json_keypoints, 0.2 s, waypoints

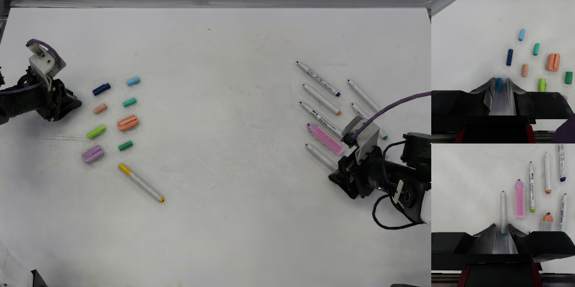R 291 -253 20, 54 57 -62, 71 -70 -3, 26. L 465 341 22, 61 -60 -52, -69 -72 2, 32. Camera 4 1 802, 41 1 -91, 1 -100 -1
{"right": {"points": [225.9, -321.6, 94.2, 274.5, -237.3, 20.3, 307.0, -269.5, 19.1]}, "left": {"points": [392.2, 413.2, 83.5, 447.2, 322.2, 22.1, 483.3, 359.7, 21.0]}}

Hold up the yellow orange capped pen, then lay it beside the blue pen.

{"right": {"points": [231.1, -316.8, 140.8, 280.9, -230.7, 69.9, 313.8, -262.3, 69.3]}, "left": {"points": [392.9, 414.0, 105.3, 447.9, 323.0, 43.8, 484.4, 360.8, 42.9]}}
